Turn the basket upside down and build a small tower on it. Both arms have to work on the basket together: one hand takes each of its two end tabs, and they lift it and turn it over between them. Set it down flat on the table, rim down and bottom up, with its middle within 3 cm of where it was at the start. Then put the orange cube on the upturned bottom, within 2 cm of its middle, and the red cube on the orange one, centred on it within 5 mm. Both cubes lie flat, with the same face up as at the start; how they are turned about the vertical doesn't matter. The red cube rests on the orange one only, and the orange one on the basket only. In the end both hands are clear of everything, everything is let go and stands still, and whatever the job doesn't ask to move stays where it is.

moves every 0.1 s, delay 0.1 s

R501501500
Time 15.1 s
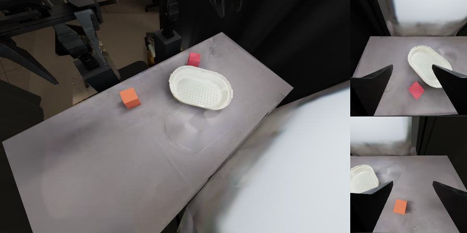C569 R457545287548565441422501438087 L554547364544567441421499439087

R504501501502501499500
R508504502505502498500
R512506504507503498500
R516509506508504498500
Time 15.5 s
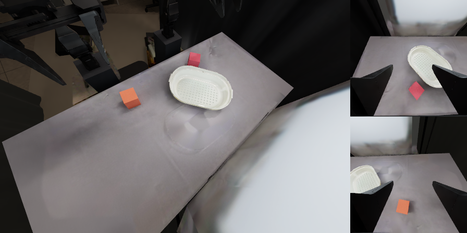C569 R460546288548567443421505439086 L554547364544567441421499439087

R519511507510506498500
R522514508511507497500
R524515511512508497500
R526516513513508498500
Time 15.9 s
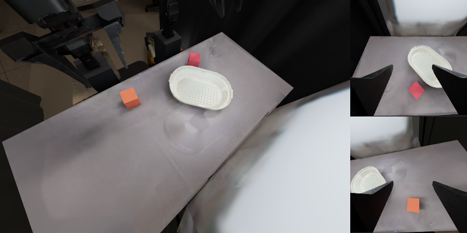C569 R468551291545573449416515448086 L554547364544567441421499439087

R527518515514510499500
R529520518513511499500
R529521521512512500500
R529522524512512500500
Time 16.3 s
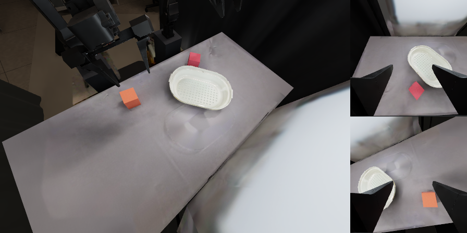C569 R479559298539582457410524464086 L554547364544567441421499439087

R529522526511512501500
R528522527510513501500
R526523529509513502500
R524523530507514502500
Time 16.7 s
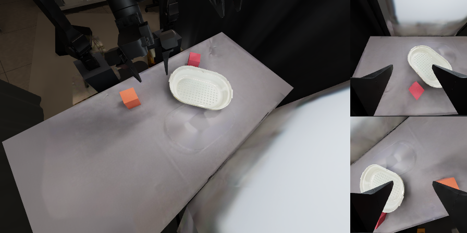C569 R490569309530588464405526484086 L554547364544567441421499439087

R522522531505513502500
R520521531504513502500
R518521531503512502500
R515520530502511502500
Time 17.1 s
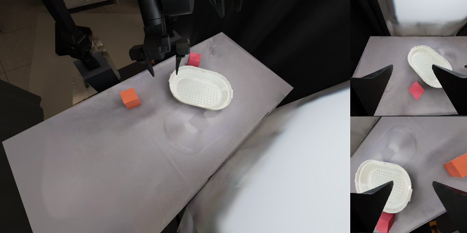C569 R498578321520592465403523504086 L554547364544567441421499439087

R513517528501510501500
R511516526500509501500
R509514522500508501500
R507511520499507501500
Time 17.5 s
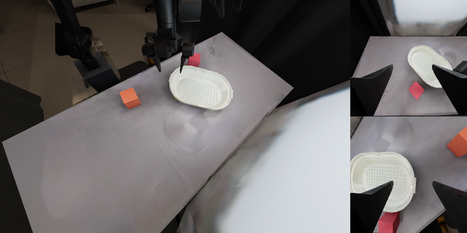C569 R503586332513592464404520517086 L554547364544567441421499439087

R506508516499506500500
R504506512499504500500
R502504506
R501501502
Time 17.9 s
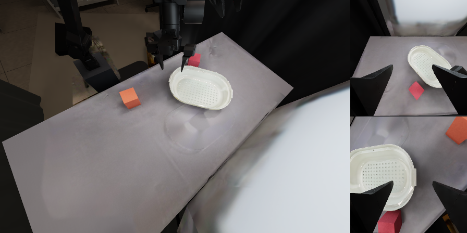C569 R505589338509592462405520524086 L554547364544567441421499439087

hold
hold
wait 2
R501504498500500500464
R501507497500500500464
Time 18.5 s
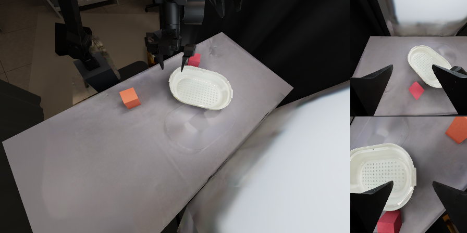C569 R505590338509592461405520524079 L554547364544567441421499439087

R501509496500500500477
R500508496
R500507497500500500506
R501507498
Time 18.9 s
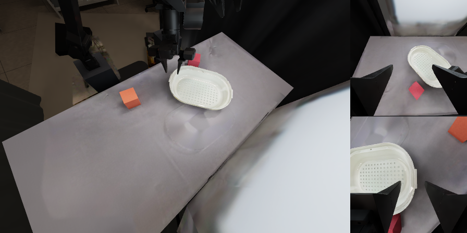C569 R505593337509592461405520525050 L554547364544567441421499439087

R501507498
R500505498
R500504498
R501504499
